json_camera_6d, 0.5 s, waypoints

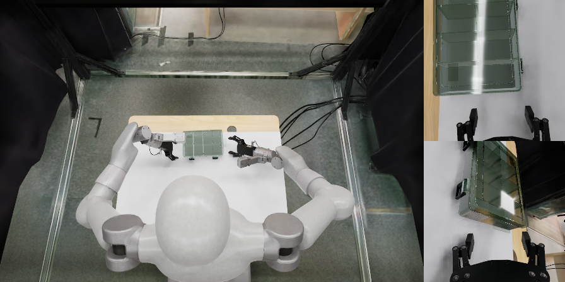R 97 23 1399, -82 -22 53, -4 -90 -44, 71. L -177 43 1387, 48 27 83, 4 94 -33, 71. Camera 1374, -1 -33 -94
{"right": {"position": [0.097, 0.023, 1.399], "rotation": [-0.574, 0.382, -0.724, -0.042, -0.897, -0.440], "gripper": 0.071}, "left": {"position": [-0.177, 0.043, 1.387], "rotation": [0.875, -0.196, -0.442, 0.043, 0.941, -0.334], "gripper": 0.071}}

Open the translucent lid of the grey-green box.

{"right": {"position": [0.069, 0.027, 1.394], "rotation": [-0.581, 0.377, -0.721, -0.035, -0.897, -0.441], "gripper": 0.050}, "left": {"position": [-0.162, 0.052, 1.408], "rotation": [0.875, -0.196, -0.442, 0.043, 0.942, -0.334], "gripper": 0.026}}
